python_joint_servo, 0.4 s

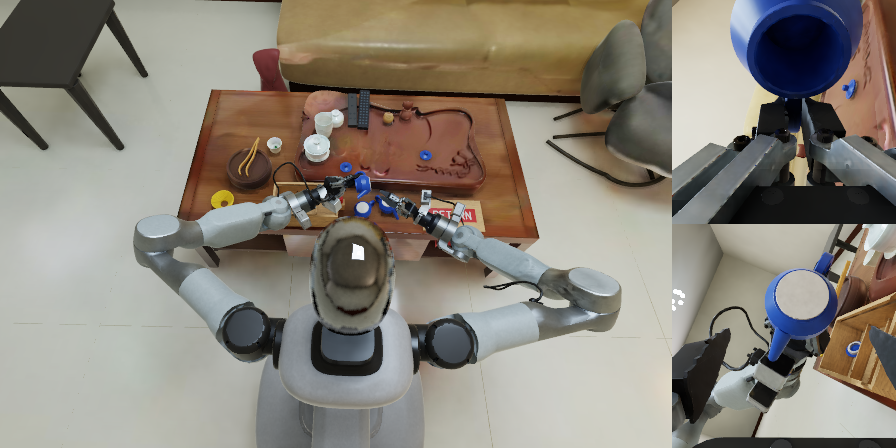R joints -138 -16 77 111 140 -5 -44, 469 -100 196, 47 88 9, 36 -9 -93, 85. L joints 152 38 -96 -103 2 -14 -29, 539 -33 190, 47 -88 9, -15 -18 -97, 9. Camera -157 22 1176, 47 1 -88, 4 -100 1
right.servo_j([-2.400, -0.272, 1.340, 1.942, 2.444, -0.087, -0.761])
right.gripper.move(0.085)
left.servo_j([2.660, 0.661, -1.678, -1.806, 0.039, -0.239, -0.507])
left.gripper.move(0.009)

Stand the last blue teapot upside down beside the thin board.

right.servo_j([-2.407, -0.307, 1.345, 1.934, 2.467, -0.065, -0.754])
left.servo_j([2.656, 0.661, -1.678, -1.806, 0.036, -0.236, -0.508])
left.gripper.move(0.000)
